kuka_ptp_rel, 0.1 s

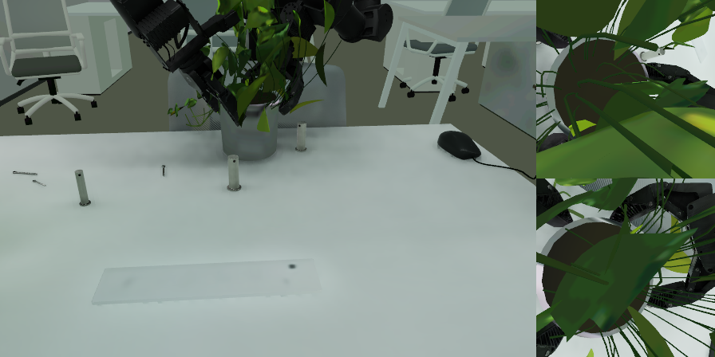R joints -64 -42 83 -69 -16 -9 71, 457 -133 77, -24 49 -84, 90 44 -1, 104. L joints -15 7 -39 -116 25 78 14, 420 -81 77, 51 -42 -75, -65 -76 -1, 105. Camera 1388 -133 383, -90 7 -43, 8 100 0

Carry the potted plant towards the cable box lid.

R: PTP_REL {A1 -0.04, A2 0.04, A3 0.03, A4 0.09, A5 0.01, A6 -0.03, A7 0.08}
R: GRIP(93.3)
L: PTP_REL {A1 -0.02, A2 -0.09, A3 0.02, A4 0.01, A5 0.00, A6 0.10, A7 0.07}
L: GRIP(94.9)
